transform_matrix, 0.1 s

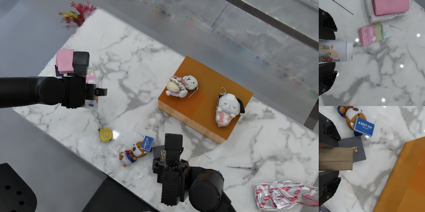R 285 78 119, 29 17 -94, 49 -87 0, 42. L 346 466 97, 28 17 -94, 50 -87 -1, 41. Camera 185 57 1122, 24 16 -96, 55 -83 0
right matrix: 0.821 0.490 0.294 0.285 0.461 -0.872 0.167 0.078 0.338 -0.002 -0.941 0.119; gripper: 0.042
left matrix: 0.817 0.501 0.284 0.346 0.471 -0.865 0.173 0.466 0.332 -0.007 -0.943 0.097; gripper: 0.041

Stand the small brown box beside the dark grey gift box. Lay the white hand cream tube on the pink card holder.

right matrix: 0.849 0.434 0.302 0.296 0.405 -0.901 0.157 0.064 0.340 -0.011 -0.940 0.119; gripper: 0.000
left matrix: 0.798 0.531 0.286 0.356 0.499 -0.847 0.183 0.495 0.339 -0.003 -0.941 0.098; gripper: 0.000
